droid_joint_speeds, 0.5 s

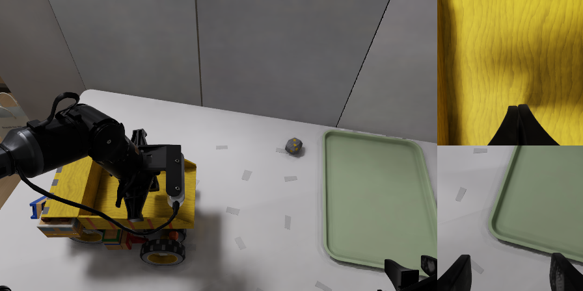R joints 22 36 -27 -7 40 7, 195 -241 215, 67 23 -70, 32 -95 0, 51. L joints -23 82 -52 -2 48 53, 270 185 156, 24 -13 -96, -94 -28 -20, 0. Camera -20 -9 693, 61 14 -78, 22 -97 0

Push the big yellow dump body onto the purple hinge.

[0.00, 0.00, 0.00, 0.00, 0.00, 0.00, 0.49, 0.00, 0.01, 0.02, 0.00, -0.02, 0.00, 1.00]
